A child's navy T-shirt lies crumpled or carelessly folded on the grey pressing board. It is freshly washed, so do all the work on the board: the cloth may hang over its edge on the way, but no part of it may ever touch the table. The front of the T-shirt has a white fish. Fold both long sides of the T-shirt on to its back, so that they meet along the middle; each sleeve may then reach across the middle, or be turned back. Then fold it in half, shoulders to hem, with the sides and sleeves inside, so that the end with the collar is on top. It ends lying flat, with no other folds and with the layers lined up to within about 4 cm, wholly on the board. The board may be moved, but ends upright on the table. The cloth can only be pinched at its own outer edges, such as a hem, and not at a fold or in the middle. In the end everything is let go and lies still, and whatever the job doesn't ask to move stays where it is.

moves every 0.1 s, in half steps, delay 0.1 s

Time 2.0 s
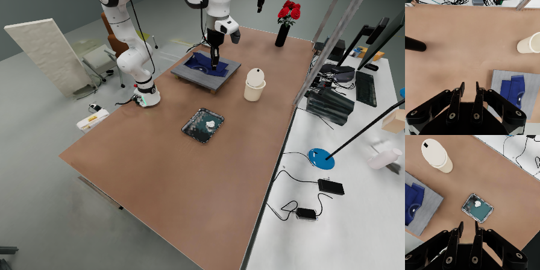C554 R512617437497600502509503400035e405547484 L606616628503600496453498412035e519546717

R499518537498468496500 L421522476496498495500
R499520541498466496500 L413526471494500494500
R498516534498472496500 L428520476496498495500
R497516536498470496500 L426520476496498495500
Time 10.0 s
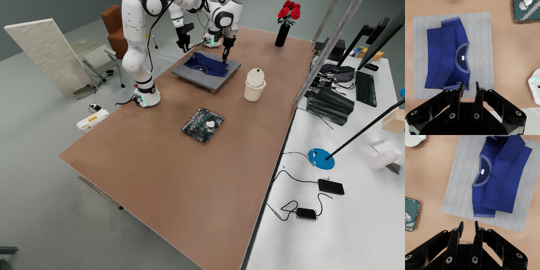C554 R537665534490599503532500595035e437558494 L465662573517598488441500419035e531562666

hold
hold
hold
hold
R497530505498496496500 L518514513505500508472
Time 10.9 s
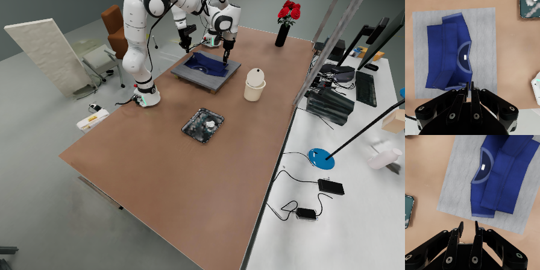C554 R539674537494600502527500596035e440560495 L469667575511599493443501418007e535561667

R477596514496492488500 L552556545516502524500
R479582508496496491500 L536556541512502519500
R481568505497500493500 L523558532507502516500
R484552500 L505562526503504511500
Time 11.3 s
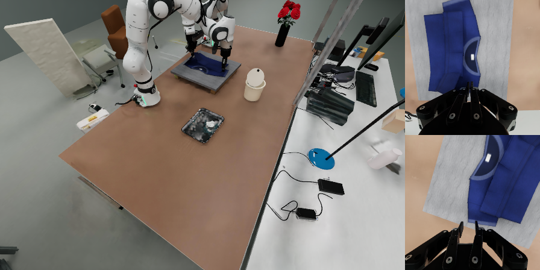C554 R537688540499600501521499598035e443562496 L478675580504600499444502417007e541561668

R487538495498506499500 L493560519502504508500
R489530491498506499500 L491556511500504507500
R491518492498506499500 L492542502500504504500
R491516492498506499500 L492538498
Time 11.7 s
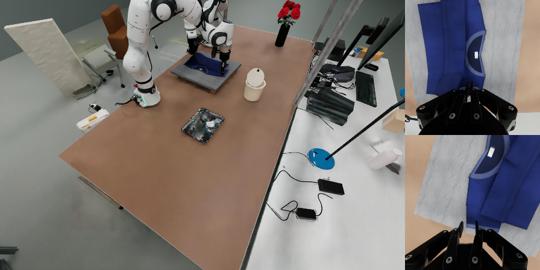C554 R537693541499600501520499598035e445564496 L478682583502600501443502418007e542562668

R490514494498506499500 L492534498
R490514494497506498500 L492534498
R490514494497508498500 L492534498
R488514493498508499500 L492534498
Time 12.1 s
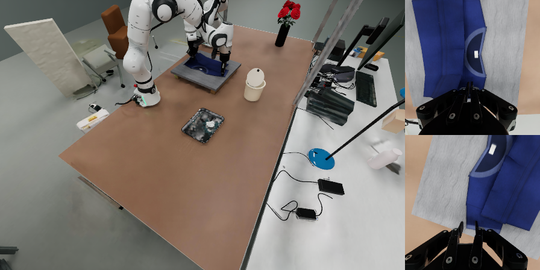C554 R537694540499600501520500598035e446565496 L478685583502600501442502419007e542563666

R488512493498506499500 L492532498
R488512493498506499500 L492532498
R488510493498506499500 L492526498
R488506493498506499500 L492520498
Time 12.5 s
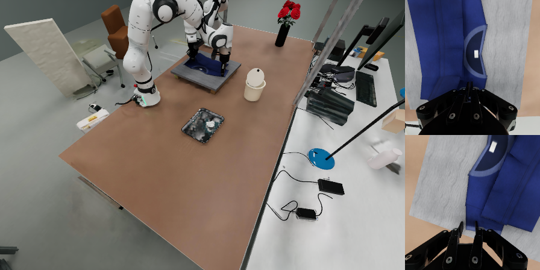C554 R537696541499600501521499598035e447565497 L478688583502600501442502419007e542564664

R488504493498506499500 L492516498
R488502493498506499465 L492512498
R488502493498506499465 L494510499
R488502493498506499468 L497508501
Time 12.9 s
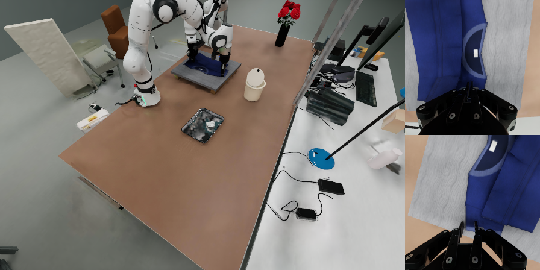C554 R537696541499600501521499598022e447565497 L477690583501600500442501419007e542565664

R488500493498506499478 L500504500
R491498495498504499488
R493494496498502499488
R493494496498500499488
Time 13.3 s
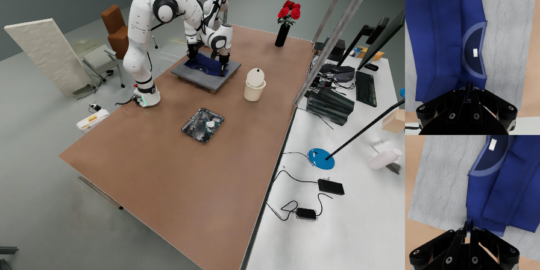C554 R537697540500600500523500597012e447565497 L477690583500600500442500418007e542565663

R493496496
R497496498
R498496499
hold
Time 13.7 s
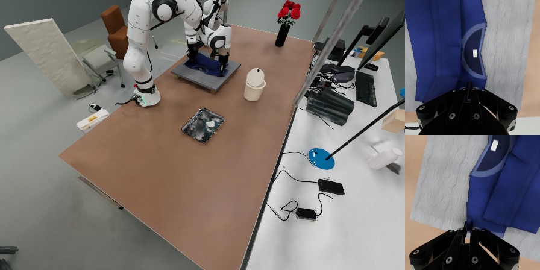C554 R535697540500600500523500597012e446564497 L477690583500600500442500418007e542565663

hold
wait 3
L484494511
L468490523
L450480533
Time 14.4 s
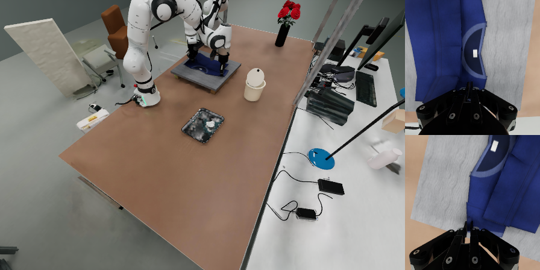C554 R535696540500600500523500597012e445564497 L475690583500600500442500418007e542565664

L442470542
L438470549
L440470553
L441480556
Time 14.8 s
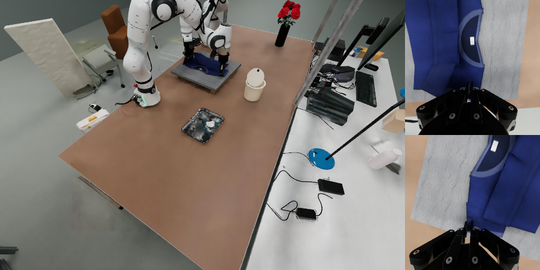C554 R535696540500600500523500597012e445564497 L465687588499600499441499419007e539564664

L442490558
L443502557503502499500
L442510554503506499500
L449490535502518501524
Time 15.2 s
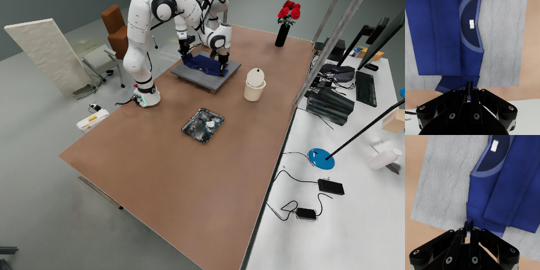C554 R535696540500600500523500597012e445564497 L457687595500600500440500420007e535563665

L455470517502530501524
L464444497500542500521
L471424482501550498510
L486436485504538498500
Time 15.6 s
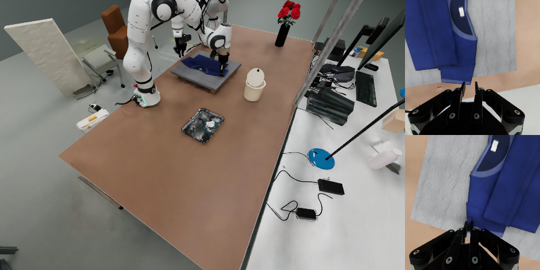C554 R535696540500600500523500597012e445564497 L448683597499600498428498431031e532562665

L496454491504524498500
L504474500505514499500
L509486505507508500500
L509488508508506498500
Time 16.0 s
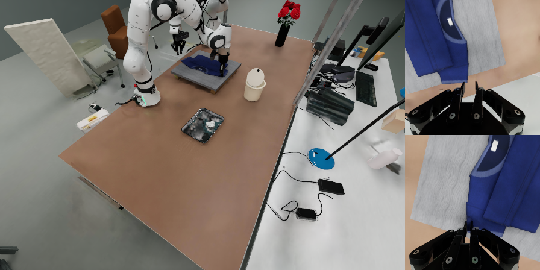C554 R535696540500600500523500597012e445564497 L447679595499600497422498437031e532562666

L509488508508506498500
L506490506505504499500
L502492504
L502496501
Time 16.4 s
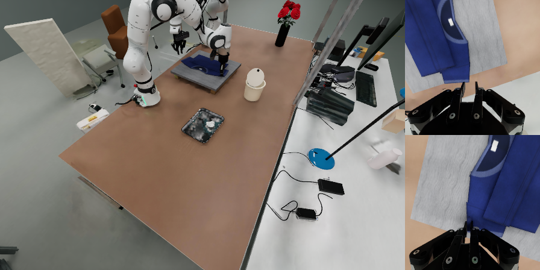C554 R535696540500600500523500597012e445564497 L448678596500600500421500439031e533562666

hold
hold
hold
L509528501500504500500
L515552502500510500500
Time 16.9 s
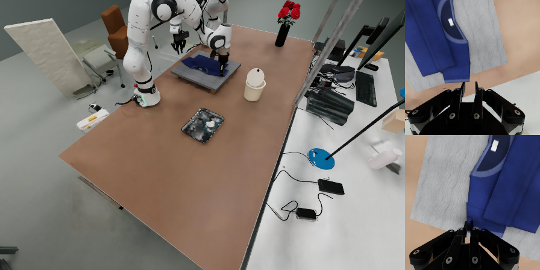C554 R535696540500600500523500597012e445564497 L448678596500600501421500439031e533562666

L520570502500512500500
L513566498497510501500
L501564498498508503500
L492560498497506505500
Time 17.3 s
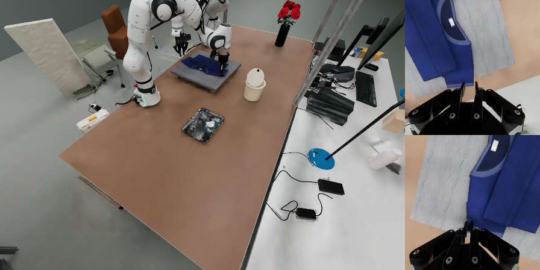C554 R535696540500600500523500597012e446564497 L452684597502600502418503442031e533563665

L489548496497504505500
L486546496495504504500
L486544496495502504500
L486544496495502504500
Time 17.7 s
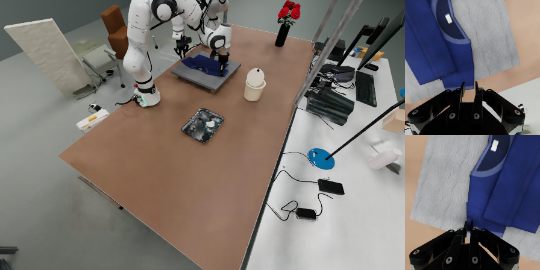C554 R535696540500600500523500597012e446564497 L453689597502600502417503444031e533565662

L487538499
L487538499
L487538499
L485540498
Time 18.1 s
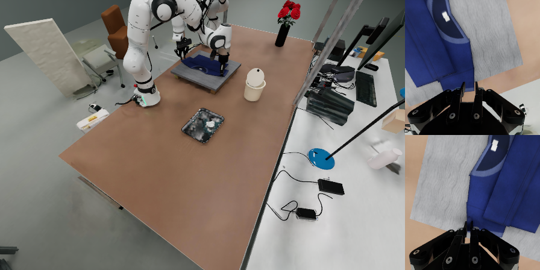C554 R536696540500600500523500597012e446564497 L453691597502600502417502445031e533566661

L485542498
L485538498
L485532498497498505500
L485526498495496504500
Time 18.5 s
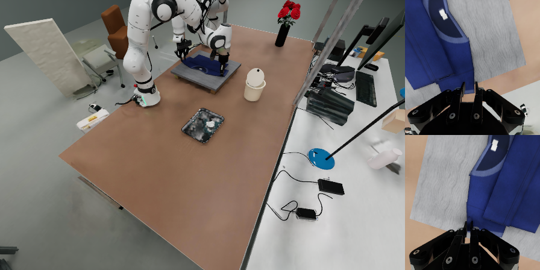C554 R536696540500600500523500597012e446564497 L453694597502600502416502445031e533567660

L485522498495496504469
L485522498496496502469
L485522498496496502472
L487520502498498503483
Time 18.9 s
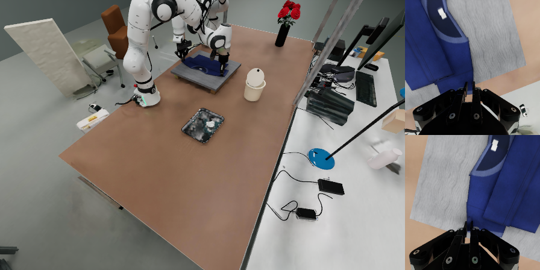C554 R536696540500600500523500597012e446564497 L452695596501600501417501445010e533567659

L490514501498498503490
L495508501499498502490
L500502500500500500490
hold
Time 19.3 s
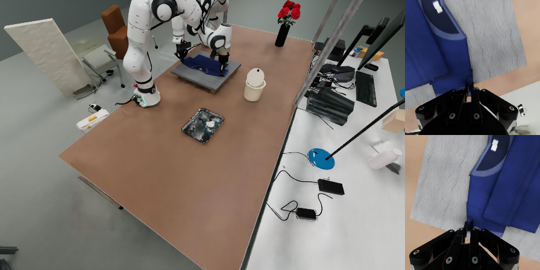C554 R536696540500600500523500597012e446564497 L451697596500600500417500444010e533568658

hold
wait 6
L502500501500500500517
L502500501500500500517
L502500501500500500517
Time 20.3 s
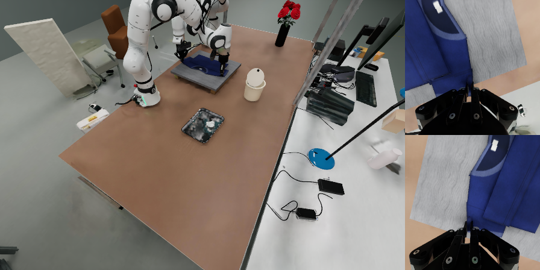C554 R536696540500600500523500597012e446564497 L451696596500600500417500444019e533568658

L503500502501500498507
hold
hold
hold
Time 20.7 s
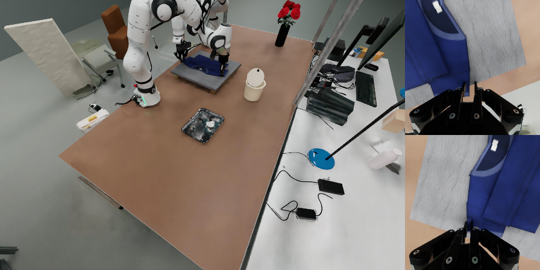C554 R536696540500600500523500597012e446564497 L451697596500600500417500444026e533568658

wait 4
L502502501
L502504501
L502504501
hold
L503502499500500500474
L502502501500500500474
L500502500500500500477
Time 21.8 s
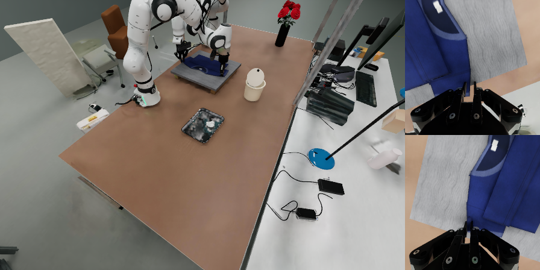C554 R536696540500600500523500597012e446564497 L452697597501600501417502444013e532568658

L495504497500500504487
L492504498500500504488
L492504498500500504488
L492504498
L494504499
L494504499
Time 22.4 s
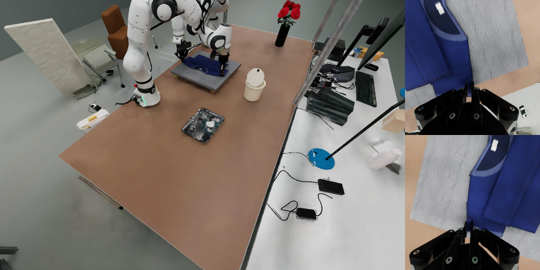C554 R536696540500600500523500597012e446564497 L452697597501600500417501444012e532568658

L494502499
L496502500
L496502500
L496502500
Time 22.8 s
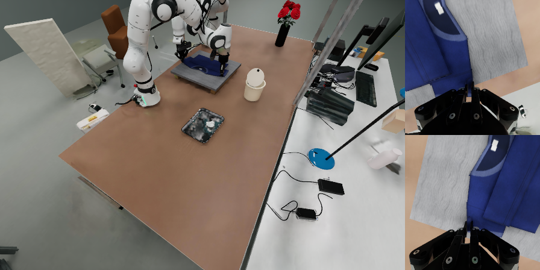C554 R536696540500600500523500597012e446564497 L452697596501600500417501444012e532568658

L497502501
L497502501
L496502502
L496502502
L498502503
L498502503
L498502503
L498502503
L498502503
L500502504
R495456492499506502490 L504458512500504500490
R488410486498510503490 L511412521497508501490
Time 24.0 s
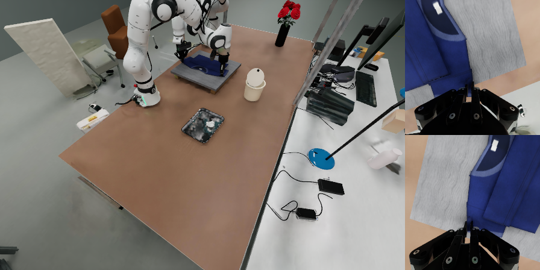C554 R536696540500600500523500597012e444563497 L451697596499600500417499444012e534567660

R474380477496522507490 L522380534493514503490
R461364472493532508490 L541362541487520502490
R444366469491542511490 L560366552480524498490
R452408478493534508490 L563408547482520491490
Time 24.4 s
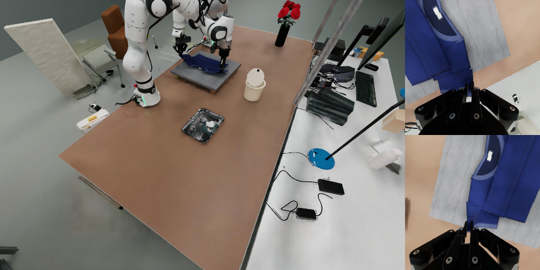C554 R533679536495600496534505594012e438559496 L449679600488599499413489452012e538561669

R448416478493538508490 L566434549482518487490
R463450485497528505490 L559462542485516486490
R451438480495534509490 L557444548485520493490
R443420475494542510490 L560428555485526498490
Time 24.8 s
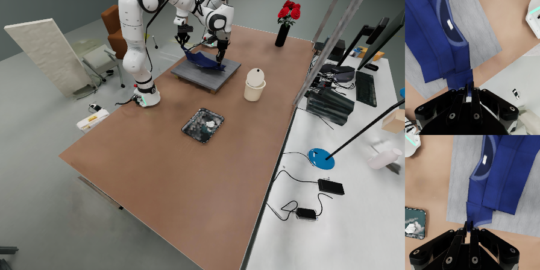C554 R527669533490599493546511588012e430555496 L455668607488599493409487462012e544553685

R430398472493550515490 L564408560483530501490
R425382474493554515490 L566394565484534507490
R417378478496554514490 L567386571488536512490
R413382485496554514490 L568384573490536513490
